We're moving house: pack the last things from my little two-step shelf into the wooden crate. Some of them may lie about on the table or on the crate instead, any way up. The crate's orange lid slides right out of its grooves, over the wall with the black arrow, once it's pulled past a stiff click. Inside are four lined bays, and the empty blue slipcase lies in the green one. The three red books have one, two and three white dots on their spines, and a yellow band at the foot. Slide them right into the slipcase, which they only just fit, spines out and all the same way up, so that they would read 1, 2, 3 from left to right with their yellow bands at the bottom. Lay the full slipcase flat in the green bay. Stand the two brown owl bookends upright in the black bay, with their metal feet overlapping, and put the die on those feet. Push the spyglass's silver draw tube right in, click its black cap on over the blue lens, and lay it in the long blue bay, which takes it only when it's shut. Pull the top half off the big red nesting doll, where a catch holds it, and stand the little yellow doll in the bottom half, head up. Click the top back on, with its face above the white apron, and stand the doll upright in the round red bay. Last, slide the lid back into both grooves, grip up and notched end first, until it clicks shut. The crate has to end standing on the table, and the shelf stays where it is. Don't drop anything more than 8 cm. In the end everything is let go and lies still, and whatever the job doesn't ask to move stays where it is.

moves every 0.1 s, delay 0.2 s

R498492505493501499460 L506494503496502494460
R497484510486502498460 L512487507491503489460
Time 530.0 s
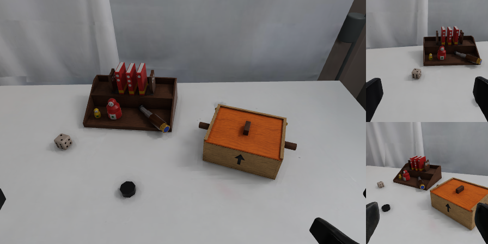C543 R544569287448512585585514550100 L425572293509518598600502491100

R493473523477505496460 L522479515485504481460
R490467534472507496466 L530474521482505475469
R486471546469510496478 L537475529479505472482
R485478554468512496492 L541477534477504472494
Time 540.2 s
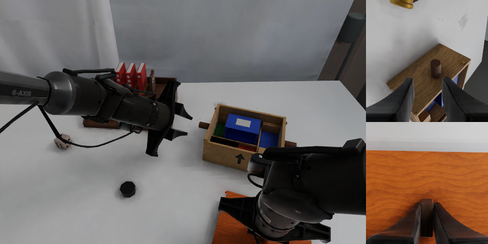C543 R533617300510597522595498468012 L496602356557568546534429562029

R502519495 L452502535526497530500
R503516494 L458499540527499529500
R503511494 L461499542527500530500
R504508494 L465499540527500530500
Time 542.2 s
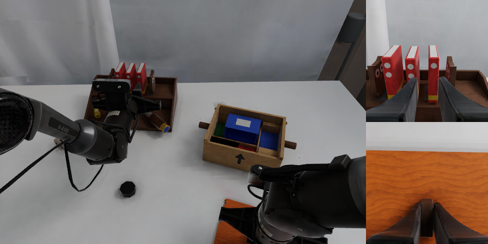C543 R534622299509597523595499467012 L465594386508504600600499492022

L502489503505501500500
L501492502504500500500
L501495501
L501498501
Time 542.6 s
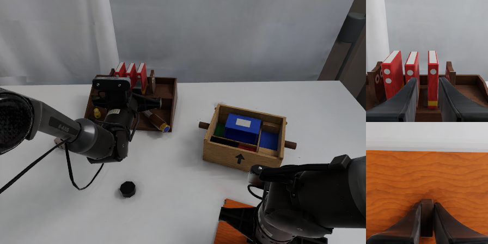C543 R534622299509597523595499467012 L465592387508501600600500492022

hold
hold
hold
hold
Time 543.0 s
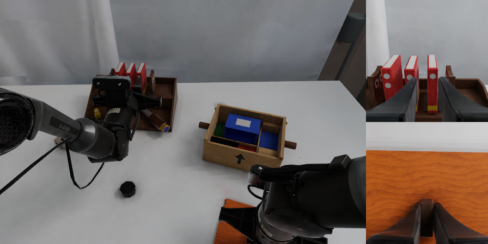C543 R534622299509597523595499467012 L465592387508500600600500492022

hold
R500500500500500500514 L503500499500501500500
R500499501500500500512 L506500498500502499500
R499488499500500500508 L506500499
R496477499 L504500499
R496466506 L504500499
R497458516503501501500 L504500499
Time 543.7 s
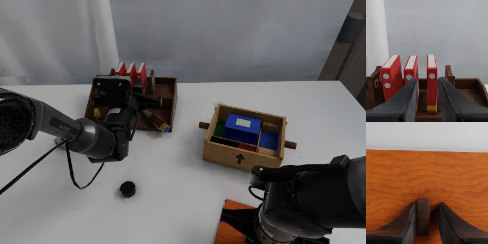C543 R534622298510597521595497467022 L465592387508500600600501492022

R500456538505500501500 L504500499
R505458555506501501500 L504500499
R508460568507500501540 L503500499
R509462572506500500540 L503500499
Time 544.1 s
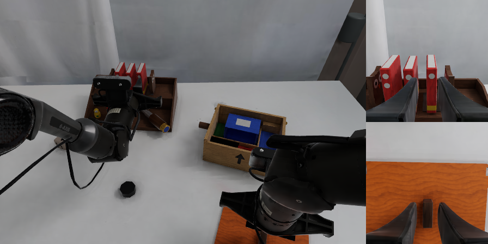C543 R534612303510597522594497467022 L466592387509500600600500491022

R509466574506500499540
R509467575506500499539
R505475575505499499527
R501481575505499499511
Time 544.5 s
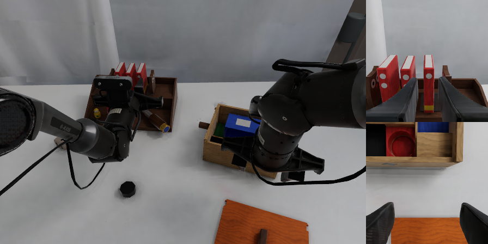C543 R536602329511595528594499467083 L466592387509500600600500491022

R496490568504500499500
R493496561504500500500
R493498549503500500500
R494496541
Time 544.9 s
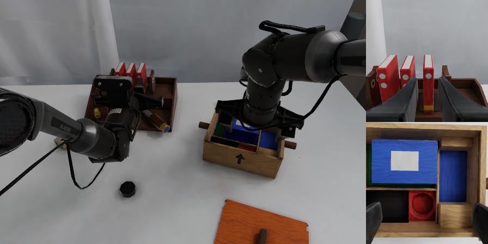C543 R535602352512595530595498467094 L466592387509500600600500491022

R497492526
R500488515503501501500
R502486508503501501500
R502485506503501501500
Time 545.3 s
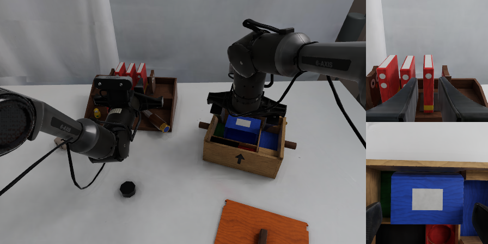C543 R533605361512595530595498468094 L466592387509500600600500491022

R502485506503501501500
R502485506503501501500
R502488505
R502490503
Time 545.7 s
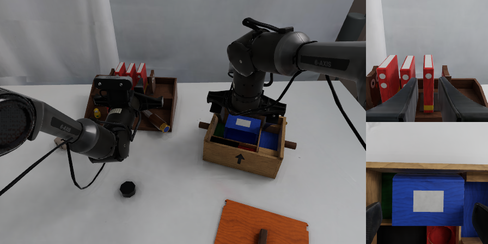C543 R533605361512594530595498468094 L466592387509500600600500491022

R501493502
R500494501
R499497501
hold
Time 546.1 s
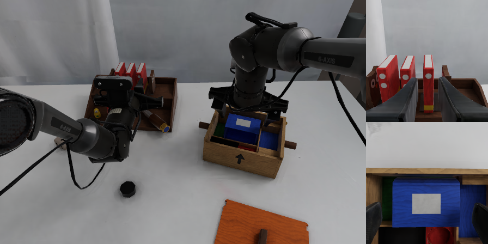C543 R533603362512594531594499467094 L466592387509500600600500491022

hold
hold
R501508504501499500500 L498506508499500501500
R503515508503499500500 L496510516498499502500
R503521509503499500500 L497512522
